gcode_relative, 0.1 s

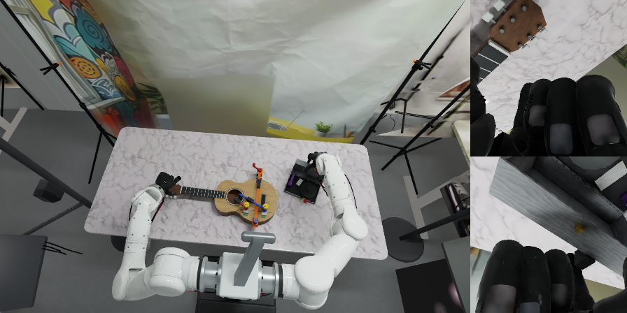R 615 -370 146, -10 40 -91, -90 35 26, 65, tips -7 -112 216, 12 -188 210, 12 -122 113, 25 -126 115, 25 -115 98. L 426 377 175, -1 -11 -99, 100 -6 0, 56, tips -30 132 197, -20 198 201, -9 130 109, -4 126 98, 9 126 85. Camera -80 13 1416, 50 3 -87, 7 -100 0

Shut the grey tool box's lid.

T1 G91 G1 X-8.4 Y3.0 Z5.1 A1.1 B2.8 C0.0 S67.6
T2 G91 G1 X0.0 Y0.0 Z0.0 A0.0 B0.0 C0.0 S58.7
